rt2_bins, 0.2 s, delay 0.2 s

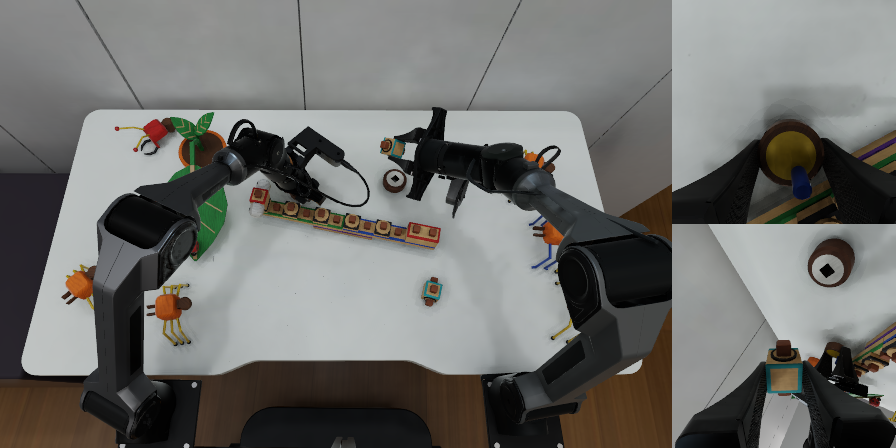R 438 -136 152, 55 57 -62, -83 28 -48, 31. L 421 62 27, 14 -18 -97, -66 -75 4, 52. Camera -1 -1 854, 38 -1 -93, -2 -100 1

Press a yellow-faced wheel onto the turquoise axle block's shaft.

0 128 128 129 128 128 128 255 128 119 145 112 133 153 227
